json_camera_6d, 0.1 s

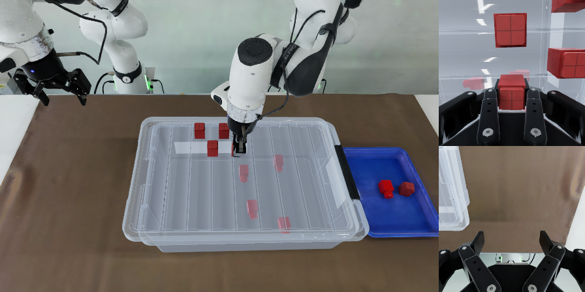R -384 -107 728, -4 52 85, -100 1 -5, 88. L 51 9 849, -5 58 82, 0 -82 58, 32. Camera 886, 3 -59 -80
{"right": {"position": [-0.384, -0.107, 0.728], "rotation": [0.039, 0.851, -0.524, -0.998, 0.012, -0.054], "gripper": 0.088}, "left": {"position": [0.051, 0.009, 0.849], "rotation": [-0.999, -0.032, -0.042, 0.002, -0.817, 0.576], "gripper": 0.032}}

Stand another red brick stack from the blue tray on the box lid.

{"right": {"position": [-0.384, -0.107, 0.728], "rotation": [0.039, 0.851, -0.524, -0.998, 0.012, -0.054], "gripper": 0.088}, "left": {"position": [0.055, 0.010, 0.847], "rotation": [-1.000, 0.002, -0.028, -0.018, -0.807, 0.590], "gripper": 0.000}}
